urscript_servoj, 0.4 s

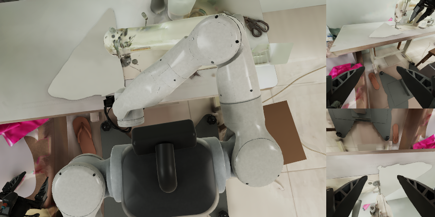R joints 24 -96 -29 -116 5 32 50, 281 113 111, 38 13 -92, -2 99 13, 76. L joints 163 -79 -156 -97 -34 -13 -77, 31 471 85, 75 -32 -58, -38 -92 1, 82. Camera 13 9 1075, 20 -3 -98, -15 -99 0
servoj([0.4190, -1.6712, -0.5105, -2.0319, 0.0879, 0.5583, 0.8745]) # right
rq_move(20) # right
servoj([2.8446, -1.3792, -2.7247, -1.6961, -0.6021, -0.2299, -1.3467]) # left
rq_move(0) # left

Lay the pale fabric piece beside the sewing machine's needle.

halt
